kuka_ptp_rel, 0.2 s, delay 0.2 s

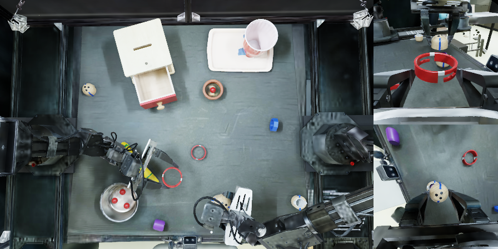R joints 33 8 22 -22 49 62, -178 -102 84, 11 34 -93, 96 -26 2, 48. L joints -1 14 58 25 -67 -7, -95 51 103, -42 -90 -14, -91 42 0, 57. Camera 3 -6 849, 8 1 -100, 0 -100 -1

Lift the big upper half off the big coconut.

R: PTP_REL {A1 -3.19, A2 -0.46, A3 5.11, A4 1.12, A5 -6.15, A6 -6.37}
R: GRIP(4.8)
L: GRIP(16.5)
